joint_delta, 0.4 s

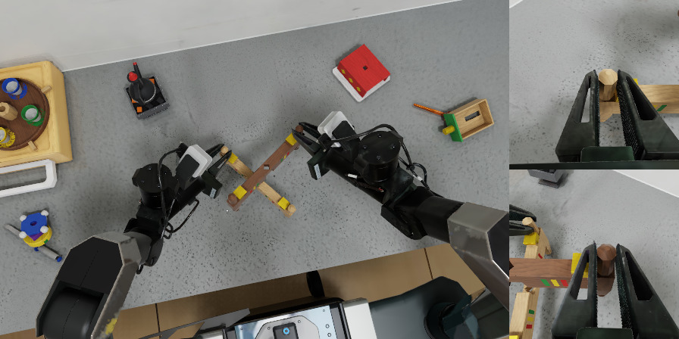R joints 28 103 -44 -41 7 -3, 400 -103 176, 74 54 -40, 58 -82 -5, 14. L joints -27 123 -45 -59 -24 12, 410 50 100, 56 -75 -35, -80 -60 1, 14. Camera 199 27 902, 20 -4 -98, -20 -98 0

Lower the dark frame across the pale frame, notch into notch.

R523560574335490480486 L500505502493500501486
